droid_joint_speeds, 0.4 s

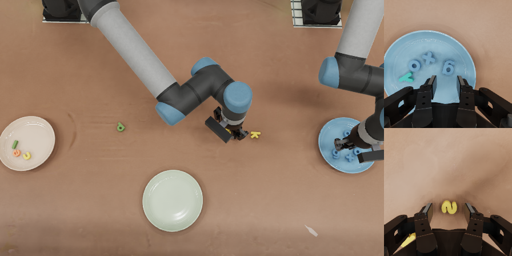R joints -137 -27 45 -108 -90 86, 532 153 24, 0 0 -100, -68 -73 -1, 50. L joints -193 -65 104 -128 -90 -22, 597 527 82, -1 0 -100, 17 -99 0, 33. Camera 876 51 1055, -32 -3 -95, -3 100 -2

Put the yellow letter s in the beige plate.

[0.00, 0.00, 0.00, -0.01, 0.00, 0.00, 0.90, 0.00, 0.00, 0.00, 0.00, 0.00, 0.00, 0.61]
